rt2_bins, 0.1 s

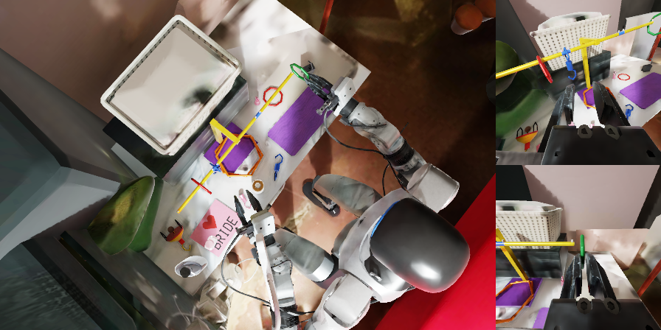R 341 -219 226, 100 -1 -4, -1 -100 0, 6. L 289 103 200, 89 -42 -15, -45 -87 -19, 24. Camera 246 141 1170, 8 -11 -99, -78 -63 0

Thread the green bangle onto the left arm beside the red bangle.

0 121 131 128 124 130 137 255 125 125 127 133 129 115 181
